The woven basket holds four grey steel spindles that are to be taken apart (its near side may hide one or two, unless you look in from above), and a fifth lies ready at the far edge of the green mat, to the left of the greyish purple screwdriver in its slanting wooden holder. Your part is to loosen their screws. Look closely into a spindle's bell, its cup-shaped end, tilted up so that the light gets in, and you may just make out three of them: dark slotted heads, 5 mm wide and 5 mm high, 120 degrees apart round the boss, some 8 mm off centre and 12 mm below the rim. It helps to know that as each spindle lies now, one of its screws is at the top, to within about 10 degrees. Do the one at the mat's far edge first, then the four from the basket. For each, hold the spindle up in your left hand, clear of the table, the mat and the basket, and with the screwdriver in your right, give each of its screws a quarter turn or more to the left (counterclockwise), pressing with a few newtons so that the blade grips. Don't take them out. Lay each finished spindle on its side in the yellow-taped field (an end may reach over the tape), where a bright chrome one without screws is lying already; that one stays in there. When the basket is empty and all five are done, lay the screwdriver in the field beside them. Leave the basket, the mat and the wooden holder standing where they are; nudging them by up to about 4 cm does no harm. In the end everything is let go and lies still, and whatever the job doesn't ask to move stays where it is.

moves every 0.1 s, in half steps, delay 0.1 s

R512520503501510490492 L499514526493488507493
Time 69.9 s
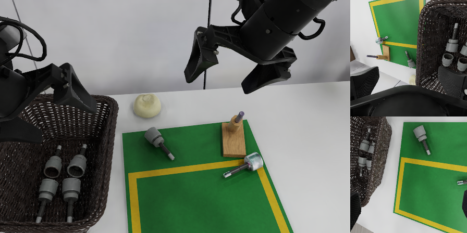C545 R519585353452587513586543528100 L464591339552581526416555497100

R525538509500520480492 L499526550486476517493
R535550514505528472485 L500534570483464522488
R538548518509530469489 L504534577485460525491
R540542520515530469484 L506530577491458523488
R540532522519530470488 L506528577496456522492
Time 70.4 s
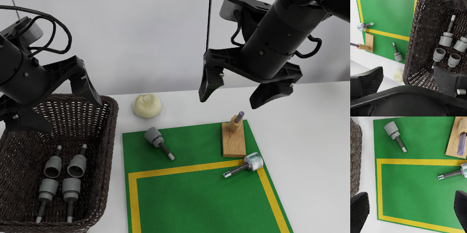C545 R526597354474595519596524512075 L464599354532591528413539471080

R538524524525528473482 L508524575502454518489
R535518526529526473487 L508520575504454519492
R531516530535520476480 L512516574510454515489
R527514533539518478486 L514512574515454514492
R516520538536510486483 L516506560515460510490
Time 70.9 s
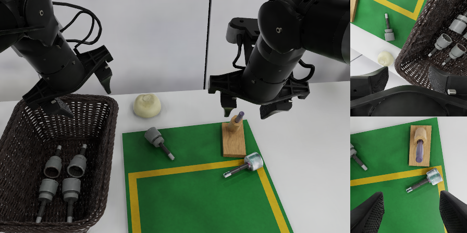C545 R533605357497593535600504499048 L465605367512592537420531448065

R506522541531506491489 L515500550515466508493
R498522538525502497494 L510496535513474506500
R494524534519500496500 L509494529512480503500
R495520524512498497500 L508494521510486503500
R494510515508498499500 L508494519510486501493
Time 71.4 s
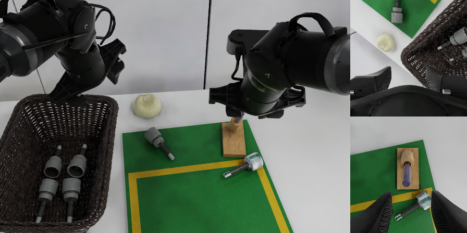C545 R535610363503587548600499495037 L467607375500589545430532436058

R493500509506496501500 L510492519510486501493
R493496505 L512492519510486501500
R493496505 L512490519510488501500
R496496504 L510492517510488501500
R496496504 L510492517510488501500
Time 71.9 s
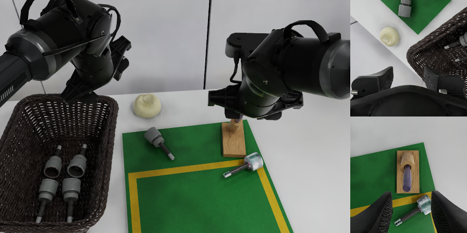C545 R534611364503587550600500496037 L469608378495587549435535432052

R496496504 L509492513510490501500
R496496502 L505490509506494501500
R498498502 L504488504
L504488504
L502490502
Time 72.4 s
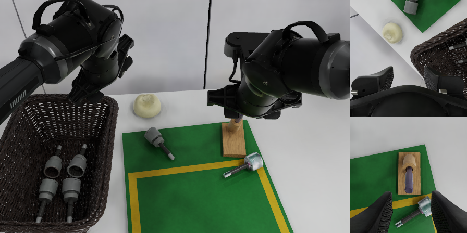C545 R534611364502586551600500497037 L470608380492586551439537430052

L502490502
L502492500
L502494500
L502496500
L502496500
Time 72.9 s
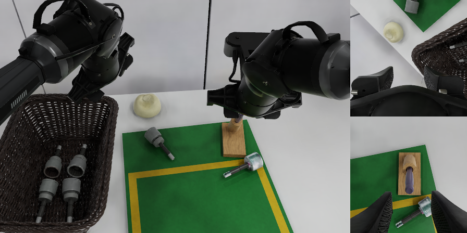C545 R534611364502586551600500497037 L470607380492585552438537430052

hold
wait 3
R499518510
R498534520500502500500
R499542524
R499542524
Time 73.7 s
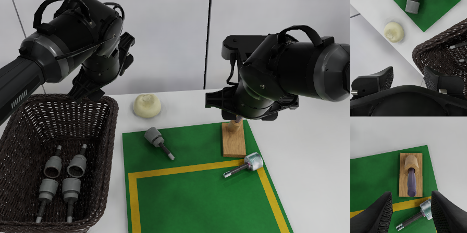C545 R533615366502586550600499498037 L470607380492585552438537430052

R502528522
R502520520
R502514518
R502512518
R502512518
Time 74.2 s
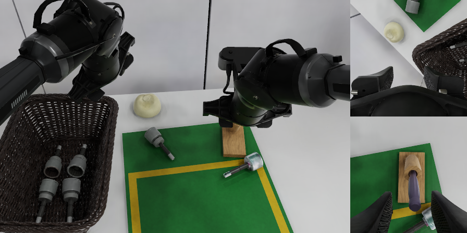C545 R533621368502587550600499498037 L470607380492585552438537430052

R502512518
R502512518
R502506516
R503502512
R503498510
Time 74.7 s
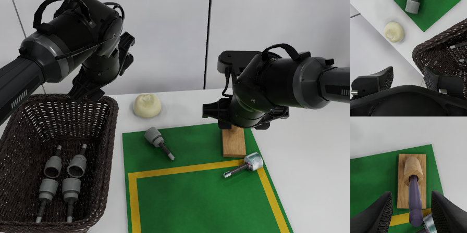C545 R533623370502587550600499498037 L470607380492585552438537430052

R501496508
R501496508
R501496508
R503498506
R502500502
R502500500
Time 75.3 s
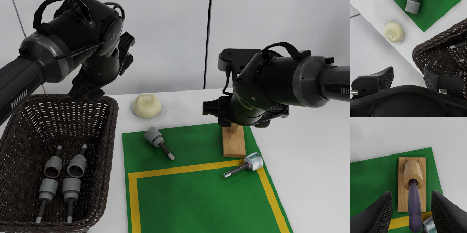C545 R533623371502586551600499497037 L470607380492585552438537430052

hold
hold
R500500500502502500463
R500500500502502500463
R500500500500500500478
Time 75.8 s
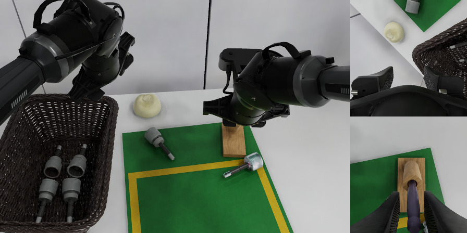C545 R534622371503586551600500495010 L470607380492585552438537430052

R500502498500500500491
R498502498500500500491
R498502498498500500491
R500480484
R499458470
R501440458
R499430450
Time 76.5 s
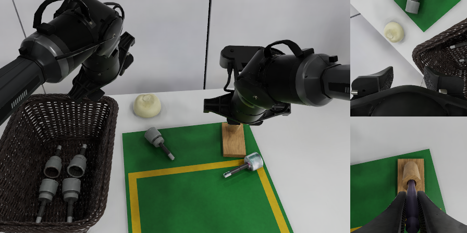C545 R533618369503586552600500495010 L470607380492585552438537430052

R500426446
R503424440
R504434446
R525458438483502504491
R546478431469504509491
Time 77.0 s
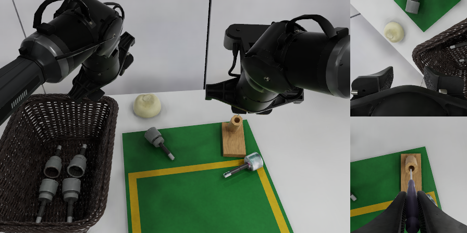C545 R533604361502586552600500496010 L470607380492585552438537430052

R538492444471502509491
R538500444470502513491
R533502441468498521491
R529496435467496529491
R521490434466494535491
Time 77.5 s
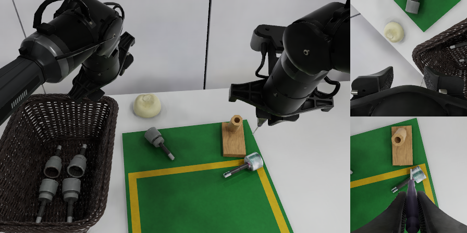C545 R541603350492594533599511493010 L470607380492585552438537430052

R507478438474490539491
R496470441477488542491
R486460448485486545491
R481452454491484547491
R478444463499484548491
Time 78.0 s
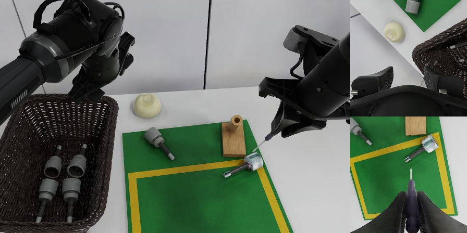C545 R542597341461590519591540496010 L470607380492585552438537430052

R477436469505484549491
R479434476509486543491 L523516492498506502500
R480434480512488542491 L548532485496510502500
R482444482510490533491 L556538482494512501500
R484442484513490532491 L565548479494514503500
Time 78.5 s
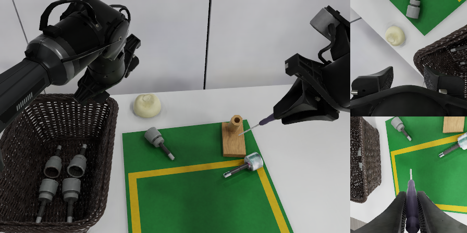C545 R540587340440577522579561503010 L476609378494586551436536432052

R485438486517490532491 L565554477492514503500
R487442487517490528491 L559546480494512503500
R489438489519492528491 L559544478494514503500
R489438489521492528491 L557544474494514503500
R491440489519492526491 L553542474494512503500
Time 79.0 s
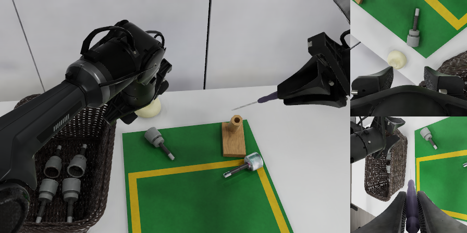C545 R539577340427562529567573513010 L488618374496588548429531437052

R491456489514492520491 L536532482496510502500
R491460487512494515491 L530528485496508502500
R493462487512494515491 L523524488496506502500
R493462487512496515491 L525526489496508502500
R493466489511494513491 L524524486496508502500
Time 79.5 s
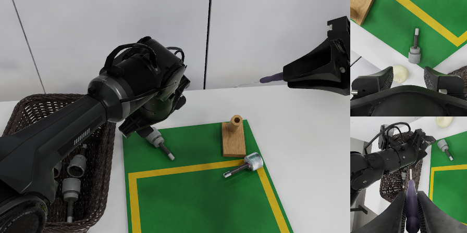C545 R539571341421552533560577520010 L494623370498589546426529440052

R493470487509494511491 L522520486496506502500
R493472487509494511491 L517518488
R493472487509496511491 L517520490498504502500
R493474487509496509491 L515520490
R493474487509494509491 L515520490496504502500
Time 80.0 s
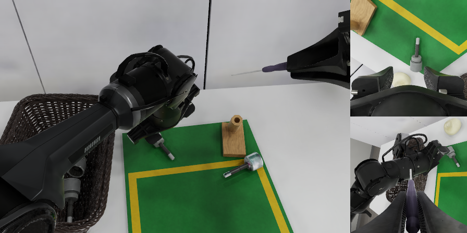C545 R539568341419547536557579524010 L498625368498589545423528442052

R493478489507494509491 L511516493
R491482487505494507491 L504512496
R491484487503494506491 L500510496
R491486487501494506491 L500508496
R491486487502496504491 L500508496
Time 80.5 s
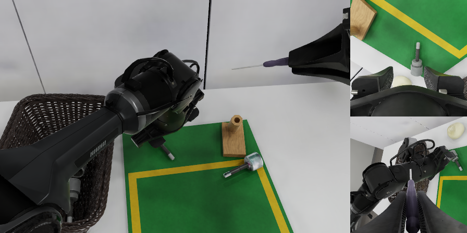C545 R539567341419545536555579526010 L499626368498590544423527442052

R493488487502496504491 L500508496
R493490487502496504491 L500508498
R495494491 L500506498
R498496496 L500506498
L500504498
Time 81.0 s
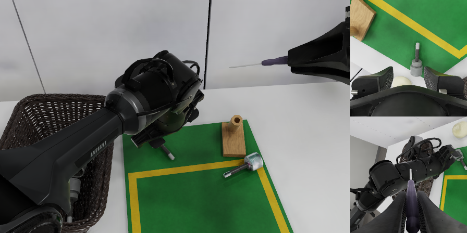C545 R539565340417543535553580527010 L499626368498590544423527443052

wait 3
L489526513
L479546526
L476556534
L479540530
L483526530
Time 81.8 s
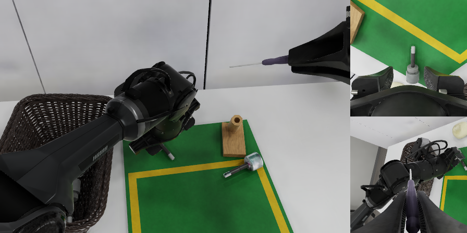C545 R539565340417543536554580527010 L495636370497591541422523442052

L487514531506500497500
L493504527508500497500
L493506527506500497500
L491506525506500497500
L491506525506500497500
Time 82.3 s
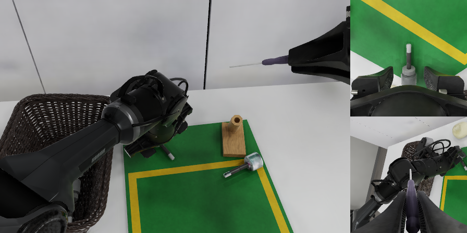C545 R539565340417543536554580527010 L494640372497591542422524442052

L492502521
L492502519
L492502519
L492504521
L491504523
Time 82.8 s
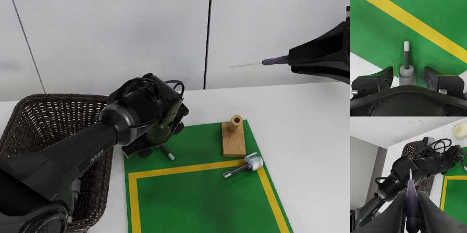C545 R539565340417543536554580527010 L492642374497591542422525442052

L496498520
L498496516
L499494512
L499494512
L499496512
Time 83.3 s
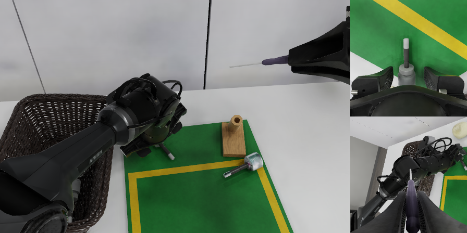C545 R539565340417543536554580527010 L492642375498590543422525443052

L499496512
L499496510
L499496506
L500496502
hold
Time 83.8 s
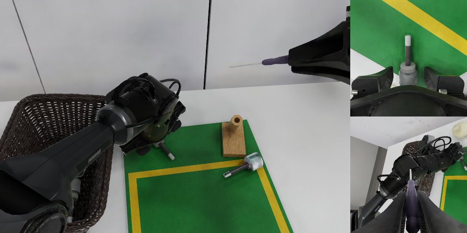C545 R539565340417543536554580527010 L491642377499590544423527443052

hold
hold
hold
L500498500500500500460
L500498500500500500460
L500498500500500500463
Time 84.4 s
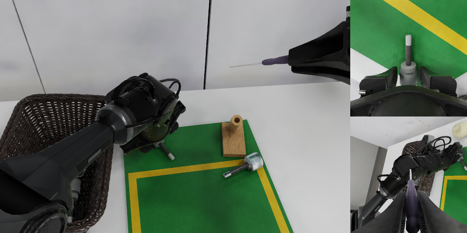C545 R539565340417543536554580527010 L492642377499590544423527443030

L500500500498500500471
L500500500500500502472
L498498500500500502472
L509482487
L519466474
